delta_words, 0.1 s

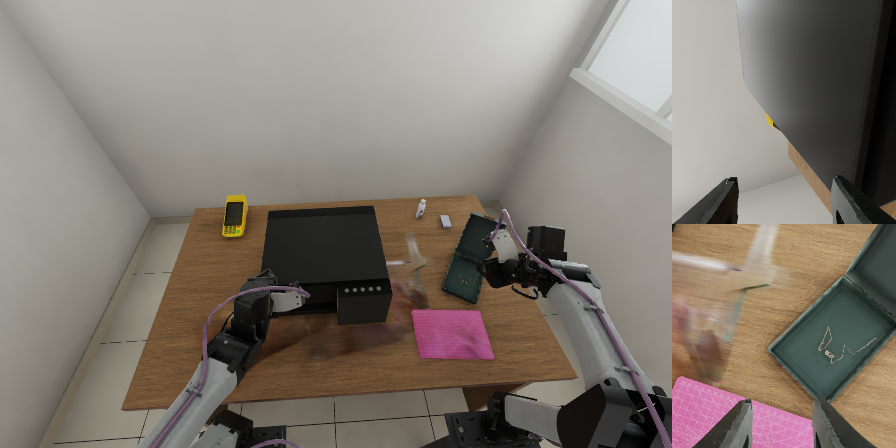R 396 667 435, -19 77 60, 96 1 29, 26. L -183 660 397, -4 40 92, 2 92 -40, 41. Camera 898, -1 74 67, 100 1 0

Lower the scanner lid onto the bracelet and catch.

R open 1 L left 2 up 9 near 19 tipnear 7 ccw 1 close 1
